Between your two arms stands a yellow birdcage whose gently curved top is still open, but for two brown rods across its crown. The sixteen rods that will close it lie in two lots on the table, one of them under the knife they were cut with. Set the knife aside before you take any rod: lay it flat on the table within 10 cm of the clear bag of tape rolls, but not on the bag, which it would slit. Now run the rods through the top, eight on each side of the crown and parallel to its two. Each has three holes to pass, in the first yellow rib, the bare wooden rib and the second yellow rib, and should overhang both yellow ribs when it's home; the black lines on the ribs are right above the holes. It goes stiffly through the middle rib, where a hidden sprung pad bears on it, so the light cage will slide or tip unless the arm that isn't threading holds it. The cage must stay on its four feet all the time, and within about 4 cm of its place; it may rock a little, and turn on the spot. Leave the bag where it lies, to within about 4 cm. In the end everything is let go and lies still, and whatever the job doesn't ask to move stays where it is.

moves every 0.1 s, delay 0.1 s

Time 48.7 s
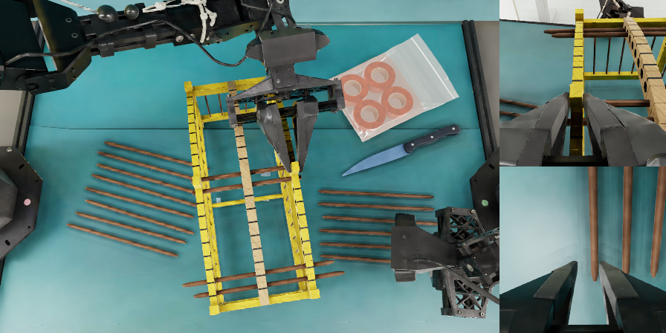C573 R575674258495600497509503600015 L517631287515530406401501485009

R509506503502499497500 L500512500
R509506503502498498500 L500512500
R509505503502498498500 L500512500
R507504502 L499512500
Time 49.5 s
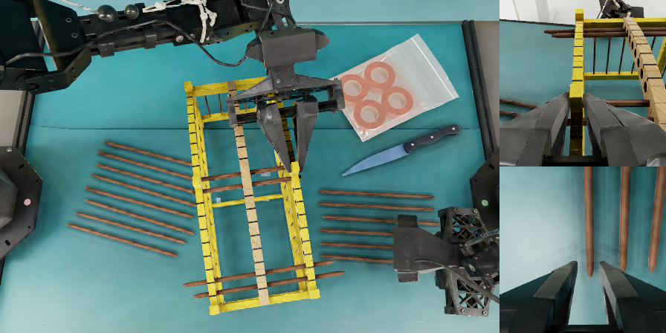C573 R578675259497600499508502600015 L517631287515530406401501485009

L500512500
L500512500
R499504500500500499500 L500512500
R499508500 L500512499
R498508500500500498500 L500512500
R498506500 L500512500
R497504500 L500512500
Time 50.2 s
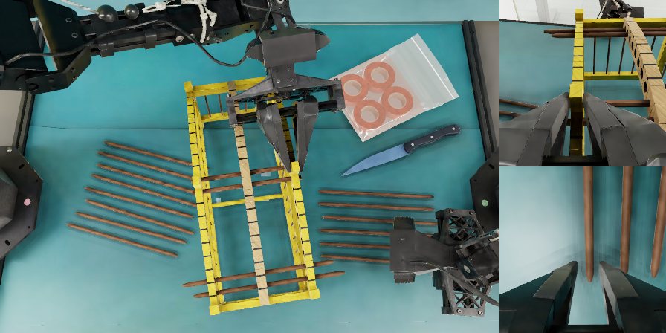C573 R578678259500600499508501600015 L517631287515530406401501485009

R496502500500501500500 L499512500
R496502500 L500513500
R496502500 L500513500
R496502500 L500512500
R496502500 L500512500
R496502500 L500512500
R497502500500500500484 L500512499
R496501499500500501484 L500513500
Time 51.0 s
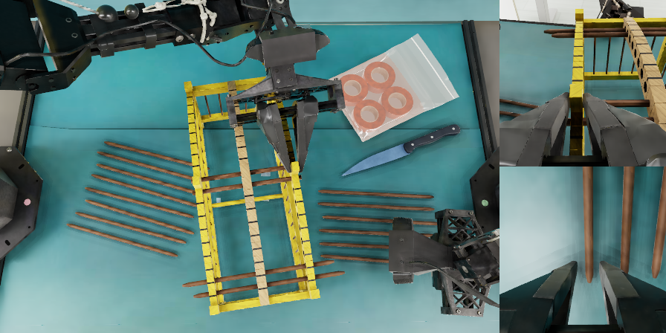C573 R578678259500600500507500600011 L517631287515530406401501485009

R496500500500501500493 L500512500
R496500499 L500512500
R497491501 L500512500
R497483502 L500512500
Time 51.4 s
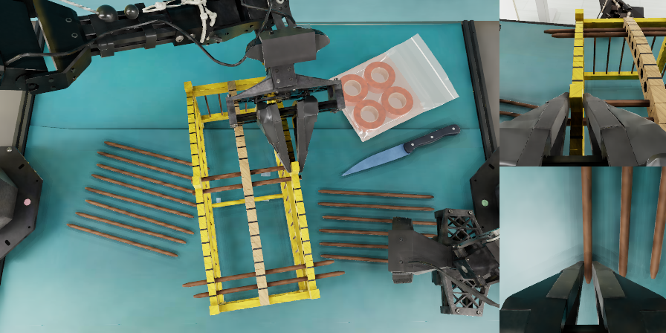C573 R578678259501600500507500600005 L517631287515530406401501485009

R495465505499499501496 L500512500
R493451508499497502496 L500512500
R491438515499492502496 L500512500
R491430520499487502496 L500512500
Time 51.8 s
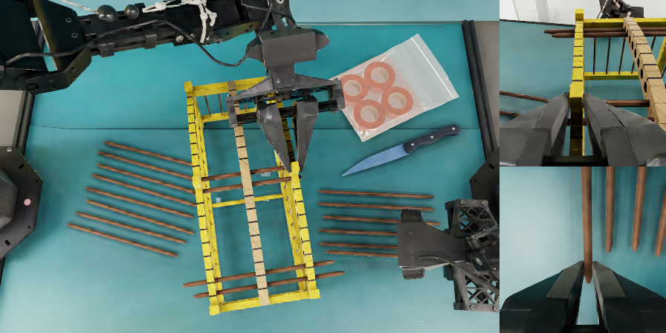C573 R579667262502600500504500600005 L517631287515530406401501485009

R491434521499487502496 L500512500
R492441519500488501496 L500511500
R485458511500492501496 L500512500
R478471503499496501496 L500513499
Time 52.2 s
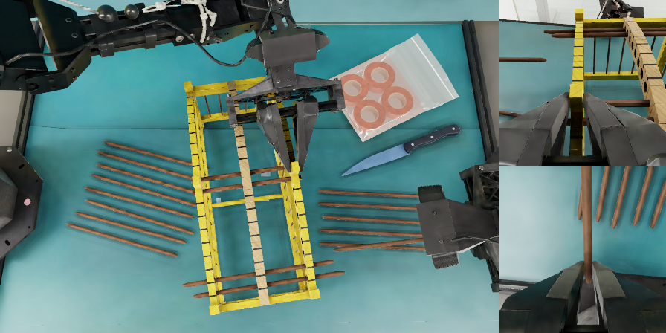C573 R577647268501600500487500599005 L517631287515530406401501485009

R476482499 L500513500
R477488497 L500512500
R484492498 L500512500
R490494499 L500512499
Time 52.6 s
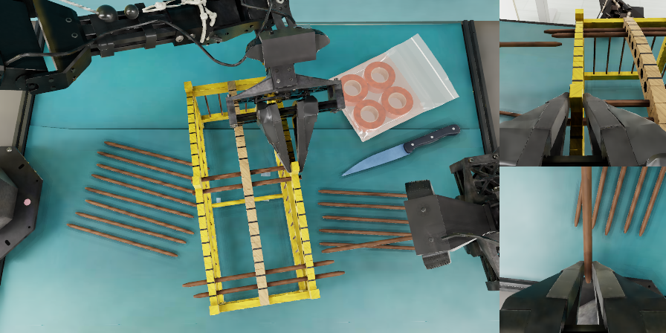C573 R572642268501600500485500599005 L517631287515530406401501485009

R493494500 L500512500
R494494500 L500512500
R494495500 L500512500
R494495500 L500512500
R495496500 L499511500
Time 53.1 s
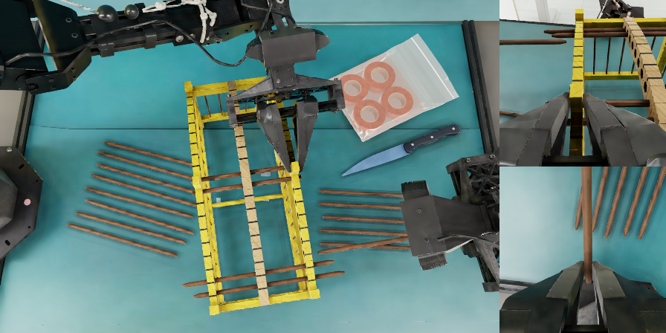C573 R570641268501600500485500599005 L517631287515530406401501485009

R497498500 L500512500
L500512500
L500512500
L500512500
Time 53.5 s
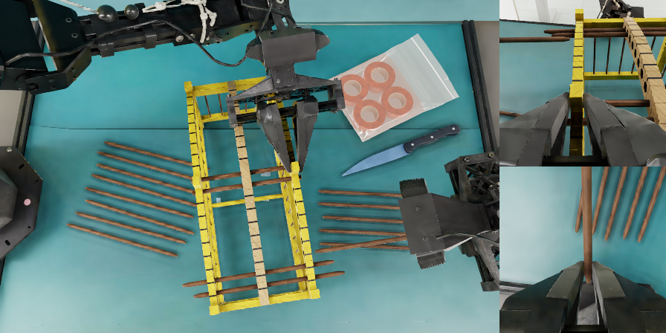C573 R570640268500600500485500599005 L517631287515530406401501485009

L500512500
L500512501
L500512500
R498500500 L500512500
R497500500 L500512500
R495501499 L500512500
R494500499 L500512500
R494500499 L500512500
R494500499 L500512500
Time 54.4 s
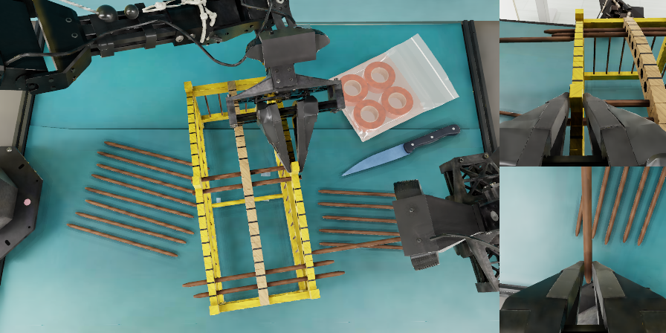C573 R568640268500600500485500599005 L517631287515530406401501485009

R495500500 L500512500
R495500499 L500512500
R497500500 L500512501
L500512500
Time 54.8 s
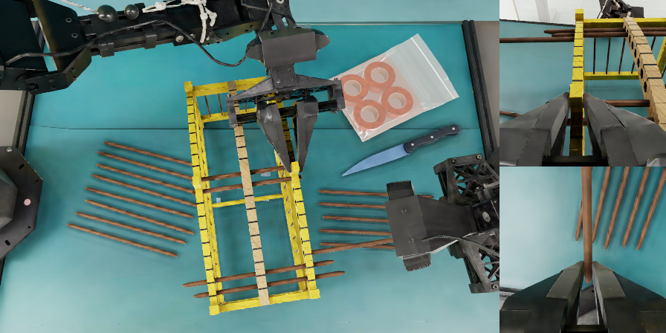C573 R566641268500600500485500599005 L517631287515530406401501485009

L500512500
L500512500
L500512500
L500512500
L500512500
L500512500
L500512500
L500512500
L500512500
L500512500
L500512500
R494500499 L499511500
R486500497 L500512500
R479500497 L500512500
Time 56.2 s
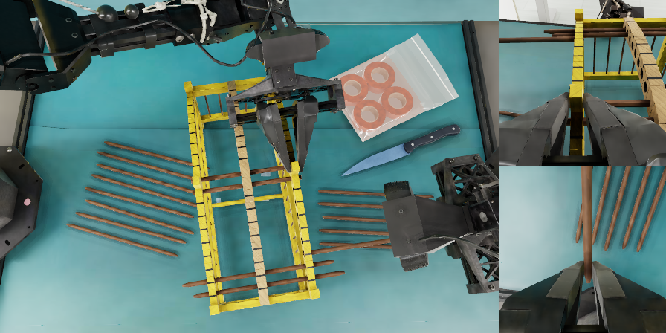C573 R565640267500600500485500599005 L517631287515530406401502485009

R475500497 L500511499
R474499496 L500512500
R475499496 L500512500
R481499497 L500512500
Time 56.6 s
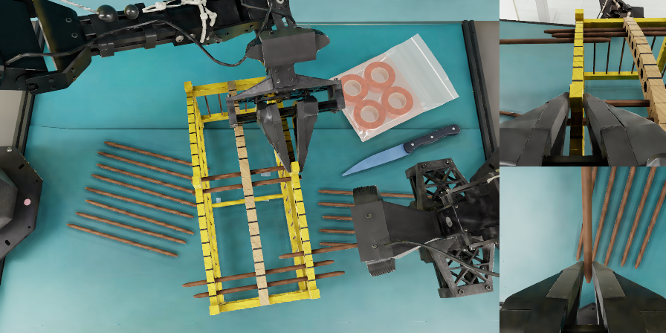C573 R557641266501600500485500599005 L517631287515530406401502485009

R486499498 L500512500
R489499498 L500512500
R490500498 L499512500
R491500499 L500512501
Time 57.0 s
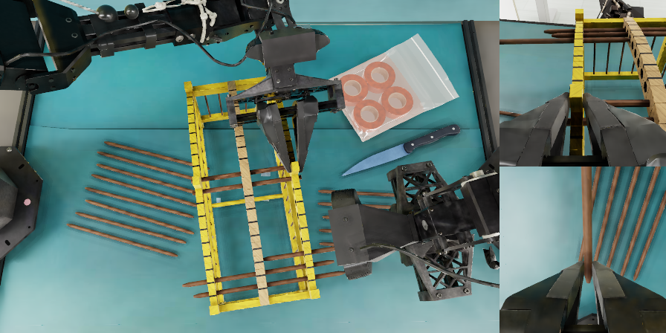C573 R552641265501600500485500599005 L517631287515530406401502485009

R492499499 L500512500
R495499499 L500512500
R497499500 L500512499
R498499500 L500512500
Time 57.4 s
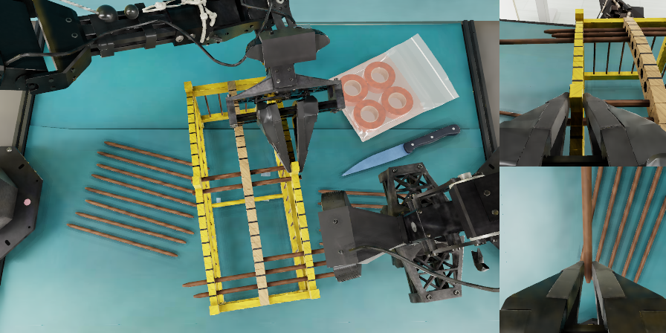C573 R549641265501600500485500599005 L517631287515530406401502485009

L500512500
L500512500
L500512500
R499498500 L500512500
R499498500 L500511500
R499498500 L500511500
L500512500
L500512500
L500512500
L500512500
R493499499500501499496 L500512500
R487499498 L500512500
R481501497 L500512499
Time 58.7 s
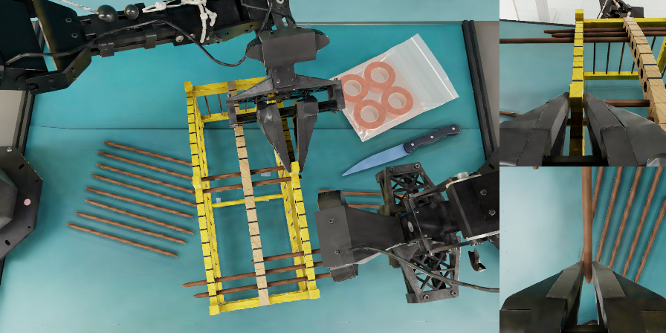C573 R548640265500600500485500599005 L517631287515530406401502485009

R478502496 L500512500
R477502497 L500512500
R478502497 L500512500
R482502497 L500512500
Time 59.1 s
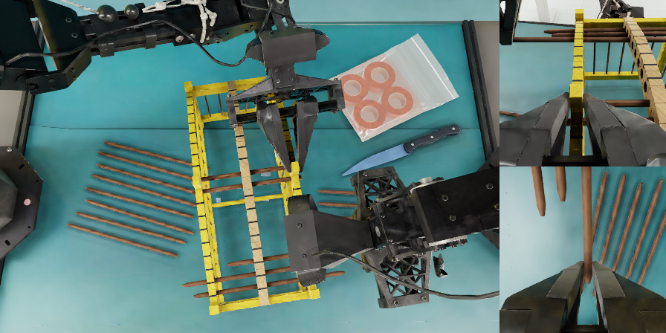C573 R539640263500600500486501599005 L517631287515530406401502485009

R488502498 L500512500
R491501499 L500512500
R492502499 L500512501
R493501499 L500512500
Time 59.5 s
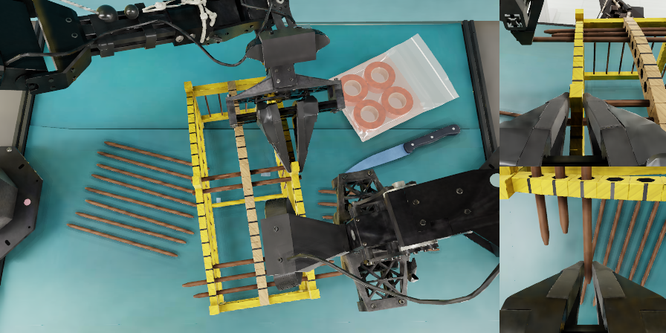C573 R534640263501600499486501599005 L517631287515530406401502485009

R494501500 L500512500
R497501500 L500512500
L500512500
L499511500
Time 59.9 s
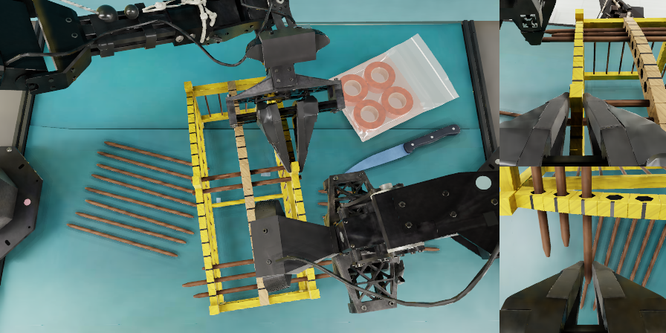C573 R532641262501600500486501599005 L517631287515530406401502485009

L500512500
R502501501 L500512500
R502501501 L500512500
R502501501 L500512500
L500512500
L500512501
L500512500
L500512500
L500512500
L500513500
L500511500
R502501500 L500512501
L500512500
R494501499 L500512500
R487502499 L500511500
R481500498 L500512500
R478500497 L500512500
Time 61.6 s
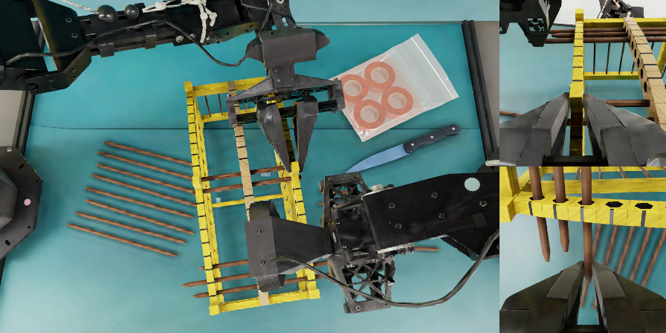C573 R531641262503600500486501599004 L517631287515530406401502485009

R484500498 L500512500
R489499499 L500512500
R493499500500500502514 L499511500
R494499500500499502507 L500512500
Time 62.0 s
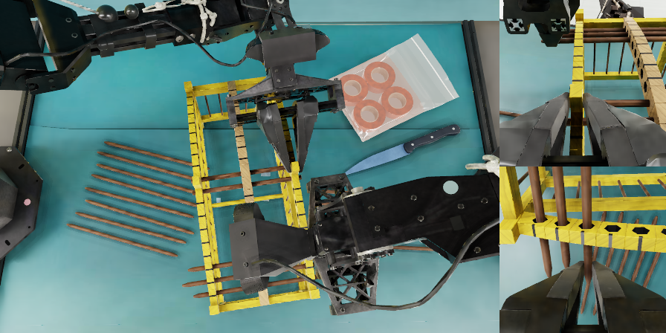C573 R528641262503600500486501599006 L517631287515530406401502485009

R495499499 L500512500
R496497498 L500512500
R503493498 L500512500
R511489499 L500512500
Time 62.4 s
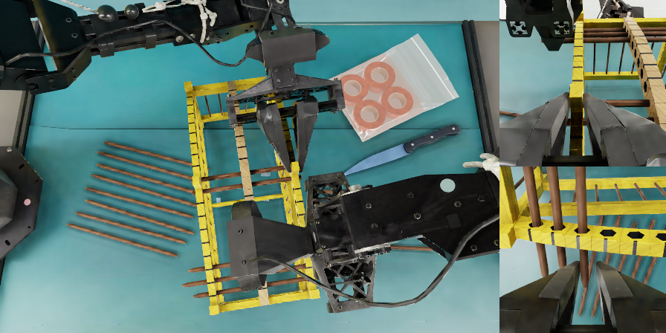C573 R527641262502600500486500599011 L517631287515530406401502485009

R533490502 L500512500
R554495506 L500513500
R565512505500503501500 L500512500
R569527502500507502500 L500511500
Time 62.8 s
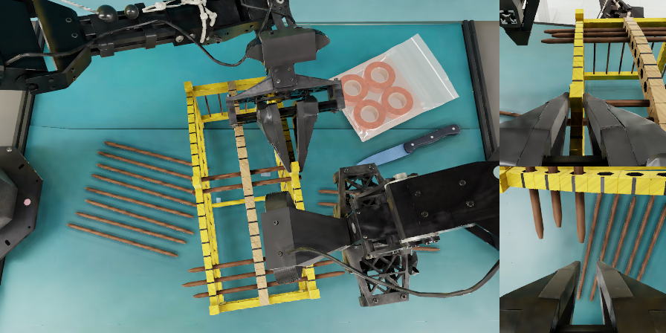C573 R538639264501600500487501599011 L517631287515530406401502485009

R570539501500508501500 L500512500
R569543501500508501500 L500512500
R566545501500508501505 L500511500
R563545501500508501505 L500512500
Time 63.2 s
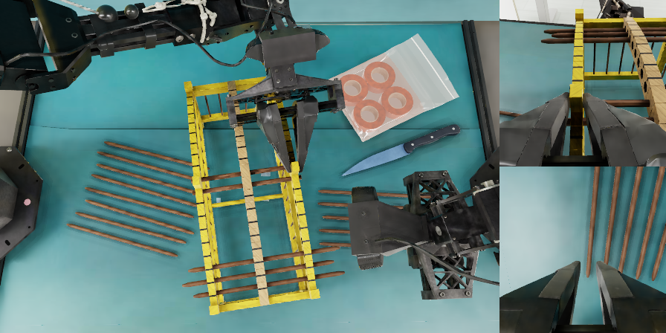C573 R560651265498600499498501600012 L517631287515530406401502485009

R549543502500505500500 L500512500
R537541502500504499500 L500512500
R524540501 L500512500
R517540501 L500512500
